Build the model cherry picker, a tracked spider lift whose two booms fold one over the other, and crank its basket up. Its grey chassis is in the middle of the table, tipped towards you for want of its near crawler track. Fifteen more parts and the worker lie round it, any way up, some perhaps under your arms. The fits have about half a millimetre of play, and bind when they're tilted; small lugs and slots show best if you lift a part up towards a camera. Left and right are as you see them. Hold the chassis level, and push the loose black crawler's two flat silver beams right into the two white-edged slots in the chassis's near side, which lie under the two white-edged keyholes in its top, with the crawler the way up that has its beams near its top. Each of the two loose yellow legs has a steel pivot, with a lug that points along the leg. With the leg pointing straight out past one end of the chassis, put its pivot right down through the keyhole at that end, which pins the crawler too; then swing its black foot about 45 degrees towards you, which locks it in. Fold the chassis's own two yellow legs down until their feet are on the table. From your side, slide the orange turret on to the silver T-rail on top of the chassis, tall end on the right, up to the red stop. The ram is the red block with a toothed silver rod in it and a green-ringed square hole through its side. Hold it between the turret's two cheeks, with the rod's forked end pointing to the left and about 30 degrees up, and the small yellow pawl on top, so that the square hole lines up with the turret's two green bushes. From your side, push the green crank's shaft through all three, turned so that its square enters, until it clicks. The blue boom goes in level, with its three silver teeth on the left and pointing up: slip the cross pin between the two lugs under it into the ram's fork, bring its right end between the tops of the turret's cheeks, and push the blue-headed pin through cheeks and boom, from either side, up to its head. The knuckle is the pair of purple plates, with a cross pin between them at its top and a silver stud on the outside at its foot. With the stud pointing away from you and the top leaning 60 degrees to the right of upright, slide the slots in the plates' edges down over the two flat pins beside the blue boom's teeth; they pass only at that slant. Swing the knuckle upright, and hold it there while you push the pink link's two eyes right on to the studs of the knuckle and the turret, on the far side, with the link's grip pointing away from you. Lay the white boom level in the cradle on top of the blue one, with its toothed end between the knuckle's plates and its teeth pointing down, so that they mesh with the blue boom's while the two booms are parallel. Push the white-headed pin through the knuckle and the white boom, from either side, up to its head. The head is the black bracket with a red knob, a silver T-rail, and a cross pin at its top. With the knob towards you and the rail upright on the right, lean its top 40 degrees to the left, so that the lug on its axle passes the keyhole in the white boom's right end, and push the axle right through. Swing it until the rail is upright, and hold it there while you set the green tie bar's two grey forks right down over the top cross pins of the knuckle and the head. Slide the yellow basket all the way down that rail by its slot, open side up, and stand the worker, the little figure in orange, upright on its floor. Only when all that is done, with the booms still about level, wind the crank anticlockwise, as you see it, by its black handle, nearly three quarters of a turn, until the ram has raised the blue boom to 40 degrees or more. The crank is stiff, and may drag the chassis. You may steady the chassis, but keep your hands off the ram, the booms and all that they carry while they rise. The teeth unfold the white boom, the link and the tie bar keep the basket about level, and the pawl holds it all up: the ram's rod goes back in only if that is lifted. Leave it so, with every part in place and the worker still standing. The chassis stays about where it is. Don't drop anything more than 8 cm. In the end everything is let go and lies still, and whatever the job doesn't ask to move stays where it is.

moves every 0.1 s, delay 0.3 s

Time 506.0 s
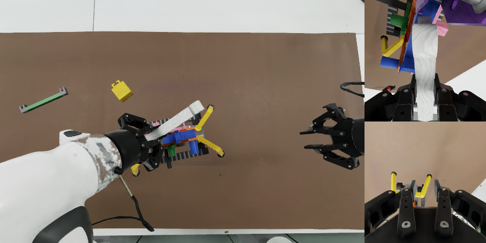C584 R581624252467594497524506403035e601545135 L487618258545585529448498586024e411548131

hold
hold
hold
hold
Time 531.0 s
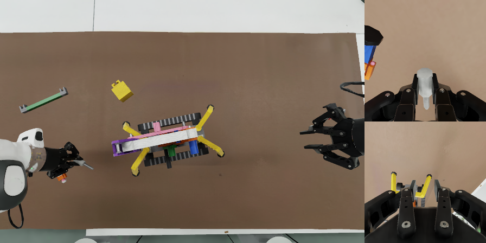C584 R581624252467594497524506403035e601545135 L400685234522597487552499585020e397548150

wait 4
L500496500
L500494500
L500486500
L500479499
L501468497
L500459495
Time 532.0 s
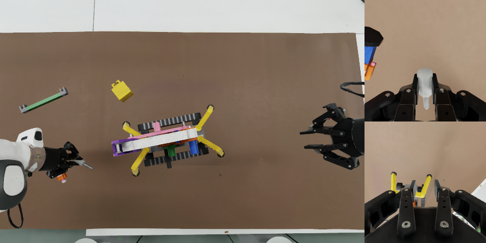C584 R581624252467594497524506403035e601545135 L400685235522597488552499586020e397548150

L500465494
L498475492
L498486491
L497493490
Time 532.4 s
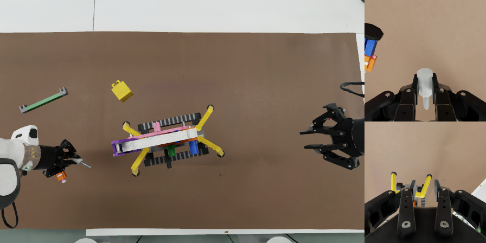C584 R581624252467594497524506403035e601545135 L401677236523596488551498586020e398547147

L497496490
L497496490
L497496492
L497496494
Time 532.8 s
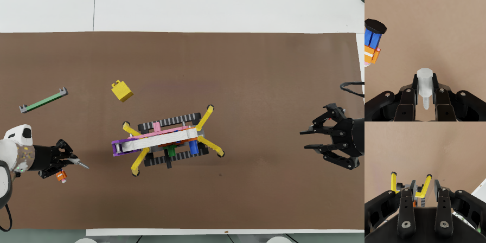C584 R581624252467594497524506403035e601545135 L401675236524596488551498586020e398547144

L498497496
L498499497
L499500498
hold
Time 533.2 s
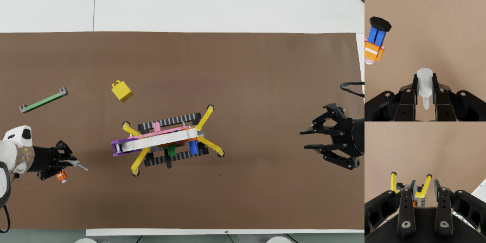C584 R581624252467594497524506403035e601545135 L401674235523597487552499585020e399547143

hold
hold
hold
hold
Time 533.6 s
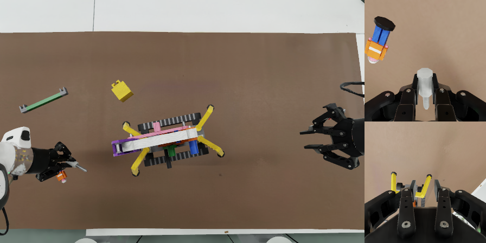C584 R581624252467594497524506403035e601545135 L400674234522597487552500585020e399547142

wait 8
L510493510498507500490
L519484520496513499490
L533473533495519499490
L541467545495523498490
L547465552497524498490
L549466555498524497490
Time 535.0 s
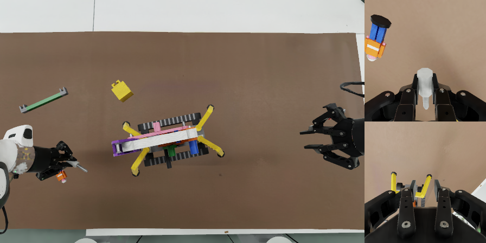C584 R581624252467594498524506403035e601545135 L404669236520597484559501581020e399547144

L549467554499523497490
L549467553499522497490
L549465552500522497490
L550464551500521497490
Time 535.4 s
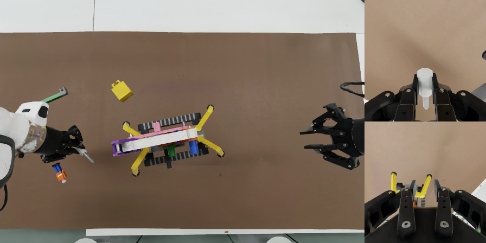C584 R581624252467594498524506403035e601545135 L418657250516597480575501566020e399548152

L552463550500521497490
L553463549501521496490
L555462548501521496490
L555462546501521497490
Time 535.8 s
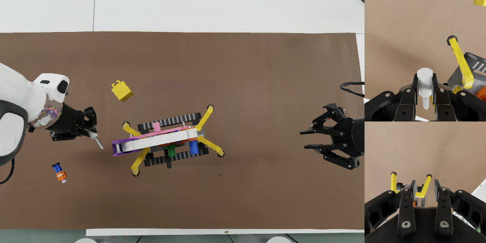C584 R581624252467594497524506403035e601545135 L433645263512597480586500551020e401551162

L555464535498522498490
L554466525497523499490
L540478513496518499490
L526490506497512498490
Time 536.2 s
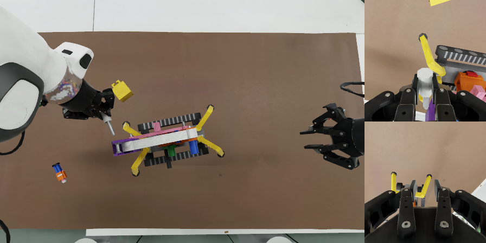C584 R581624252467594498524506403035e601545135 L449632273509598481594498534020e404556173

L512498501497508498490
L504501497497506498490
L502500494498505498490
L504499493498505498490
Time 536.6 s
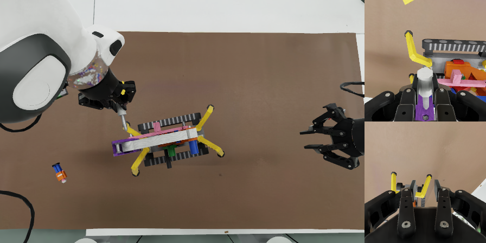C584 R581624252467594497524506403035e601545135 L459626275505597478598500522020e408561180

L504499490498505498490
L503499491498504498490
L502499492498504498490
L501500493499504498490
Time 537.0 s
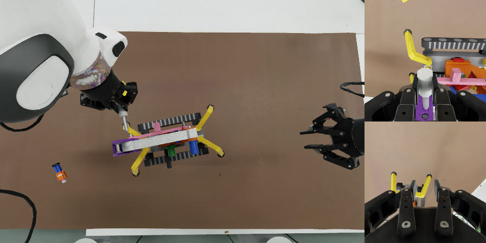C584 R581624252467594498524506403035e601545135 L460626274505597477598500521019e408561180

L500500493499504498490
L500500493499504498490
L500500494499504498490
L500500495499503498490
L500500496
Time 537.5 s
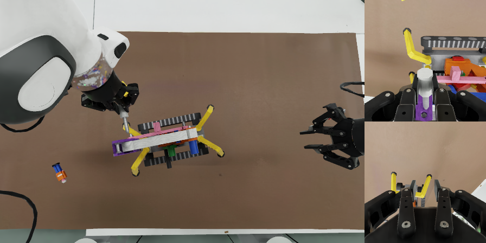C584 R581624252467594498524506403035e601545135 L460626273505597477598500520019e408561180

L500500498
hold
hold
hold
